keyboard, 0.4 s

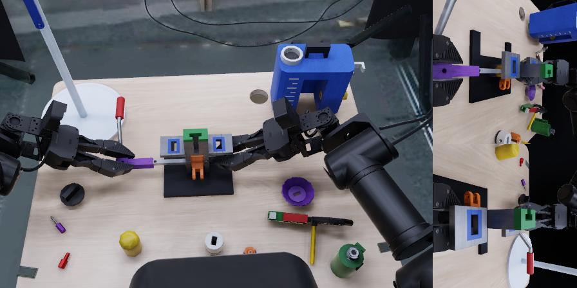R 9 854 505, -88 48 -4, -5 0 100, 18. L -202 854 493, 86 51 4, 5 -1 -100, 22. Camera 906, 0 84 54, 100 0 0

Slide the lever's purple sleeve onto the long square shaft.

R> x18 L> d7 r1 w1 x22
